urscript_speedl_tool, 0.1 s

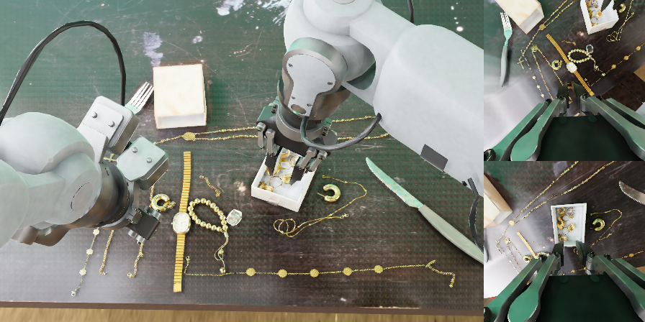R 52 837 506, -11 99 2, 90 11 -42, 26. L -112 830 430, 19 94 28, 83 0 -55, 9. Camera 885, 0 85 53, 100 0 0

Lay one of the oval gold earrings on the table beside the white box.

speedl(in_tool([-0.005, -0.018, 0.001, 0.02, -0.05, 0.06]), a=5) # right
rq_move(188) # right
speedl(in_tool([0.000, 0.000, 0.000, 0.00, 0.00, 0.00]), a=5) # left
rq_move(249) # left
